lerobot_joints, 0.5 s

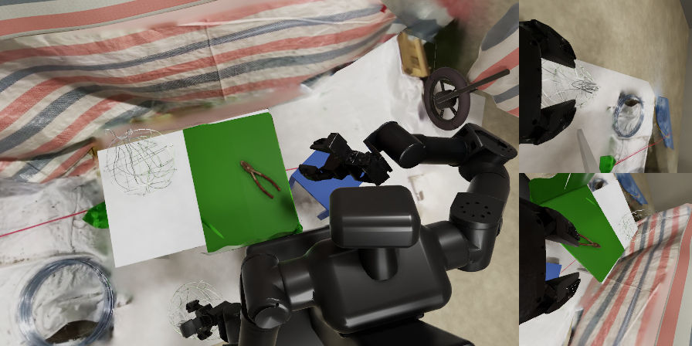R joints -48 -49 56 -142 -107 51 -59, 335 5 216, 49 50 -71, 71 -70 0, 64. L joints 40 17 1 -66 100 -33 26, -127 554 -228, -14 60 -79, 98 22 0, 75. Camera 78 220 1216, 23 -6 -97, -24 -97 0
{"right_j1.pos": -48.0, "right_j2.pos": -48.7, "right_j3.pos": 56.3, "right_j4.pos": -141.9, "right_j5.pos": -107.3, "right_j6.pos": 51.1, "right_j7.pos": -59.4, "right_grip.pos": 78, "left_j1.pos": 39.9, "left_j2.pos": 16.6, "left_j3.pos": 1.5, "left_j4.pos": -65.9, "left_j5.pos": 100.3, "left_j6.pos": -32.7, "left_j7.pos": 26.2, "left_grip.pos": 91}

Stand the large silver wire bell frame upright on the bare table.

{"right_j1.pos": -48.0, "right_j2.pos": -48.7, "right_j3.pos": 56.3, "right_j4.pos": -141.9, "right_j5.pos": -107.3, "right_j6.pos": 51.1, "right_j7.pos": -59.4, "right_grip.pos": 79, "left_j1.pos": 30.2, "left_j2.pos": 17.4, "left_j3.pos": 2.4, "left_j4.pos": -49.3, "left_j5.pos": 103.7, "left_j6.pos": -28.3, "left_j7.pos": 19.1, "left_grip.pos": 42}
